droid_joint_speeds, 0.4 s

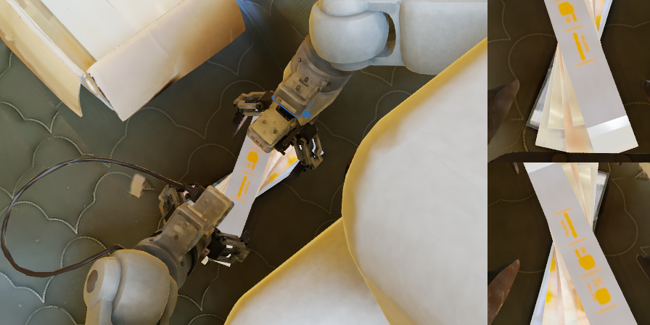R joints -57 53 -20 95 -19 -15 -55, 228 -28 86, -10 52 -85, 98 20 1, 101. L joints 81 -53 4 -104 16 25 38, 205 61 82, 13 -51 -85, -97 -25 0, 101. Camera 95 105 1246, 12 -9 -99, -61 -79 0

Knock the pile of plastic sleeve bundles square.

[0.03, 0.03, -0.04, -0.04, -0.04, 0.02, -0.02, 0.00, -0.04, -0.01, 0.04, 0.03, 0.01, 0.00, 0.03, 0.00]
